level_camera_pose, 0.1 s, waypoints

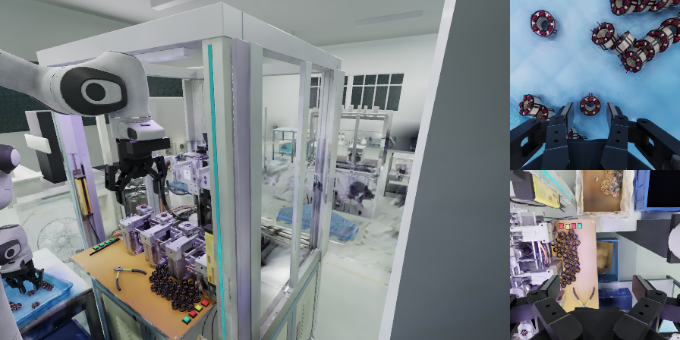R -293 245 573, -2 100 0, -58 -1 -81, 85. L -1059 862 921, 0 100 0, -93 0 -37, 40. Camera 897, 0 29 96, 100 0 0
R427561393498600500442499419085 L235716480500600500407500463040

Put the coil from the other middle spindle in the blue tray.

L237696480500600500407500463039
